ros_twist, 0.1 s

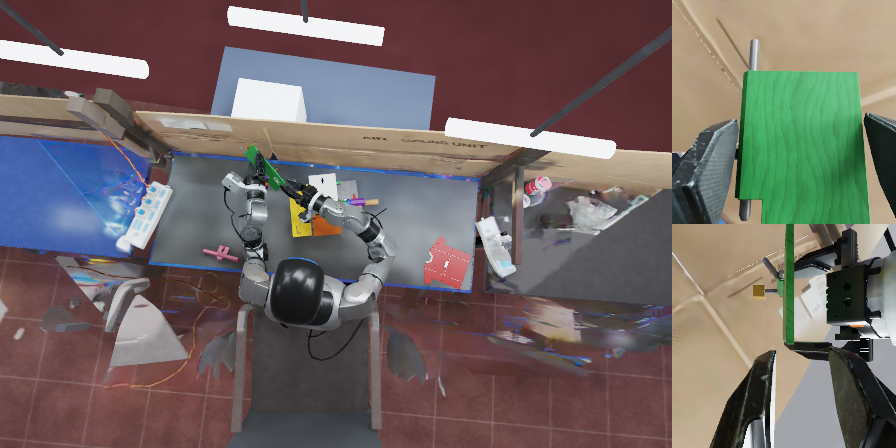R 305 109 238, 39 91 -14, -74 40 54, 25. L 364 213 235, 96 23 -18, 28 -52 81, 63. Camera 55 -72 1270, 15 2 -99, 15 -99 0

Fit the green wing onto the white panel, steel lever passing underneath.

right_twist: {linear: {x: 0.017, y: 0.039, z: -0.002}, angular: {x: 0.00, y: 0.00, z: 0.00}}
right_gripper: {position: 0.024}
left_twist: {linear: {x: 0.000, y: 0.000, z: 0.000}, angular: {x: 0.00, y: 0.00, z: 0.00}}
left_gripper: {position: 0.023}
